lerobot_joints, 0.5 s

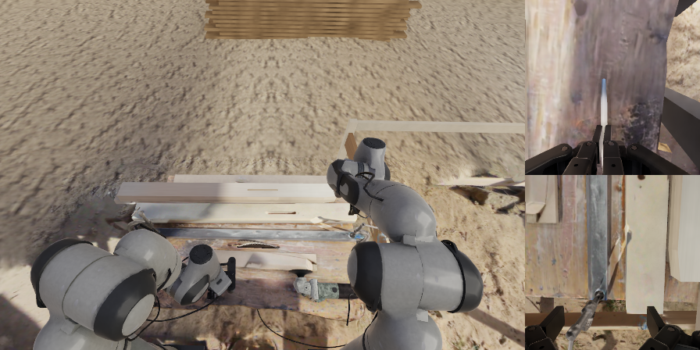R joints 16 8 -23 -119 3 125 -101, 558 -374 213, -1 0 -100, 100 2 -1, 88. L joints -25 2 0 -171 8 174 52, 276 161 14, 0 0 -100, -100 -6 0, 5. Camera -53 -33 1150, 63 1 -78, 3 -100 1
{"right_j1.pos": 15.5, "right_j2.pos": 7.6, "right_j3.pos": -23.1, "right_j4.pos": -119.2, "right_j5.pos": 2.5, "right_j6.pos": 125.4, "right_j7.pos": -101.1, "right_grip.pos": 100, "left_j1.pos": -24.9, "left_j2.pos": 2.2, "left_j3.pos": -0.5, "left_j4.pos": -171.2, "left_j5.pos": 8.1, "left_j6.pos": 173.8, "left_j7.pos": 52.2, "left_grip.pos": 6}

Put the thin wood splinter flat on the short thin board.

{"right_j1.pos": 15.5, "right_j2.pos": 7.6, "right_j3.pos": -23.1, "right_j4.pos": -119.2, "right_j5.pos": 2.5, "right_j6.pos": 125.4, "right_j7.pos": -101.1, "right_grip.pos": 100, "left_j1.pos": -25.4, "left_j2.pos": -9.2, "left_j3.pos": -1.7, "left_j4.pos": -172.6, "left_j5.pos": 2.2, "left_j6.pos": 164.0, "left_j7.pos": 56.4, "left_grip.pos": 0}
